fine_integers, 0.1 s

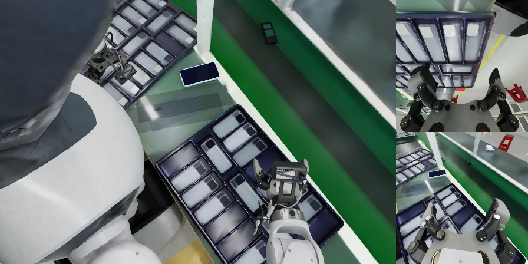R 405 -230 253, 57 75 -32, 80 -59 5, 120. L 144 353 113, -2 0 -100, -96 -27 2, 120. Camera 157 -210 889, 16 25 -96, 83 -56 0
40549,-22950,25285,-19676,-10332,-14389,12001,14424,35347,11307,24964,-18848,-184,11986

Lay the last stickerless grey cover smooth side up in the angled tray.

40558,-22942,25293,-19659,-10347,-14369,12054,16061,36178,13057,25080,-18955,-92,12017
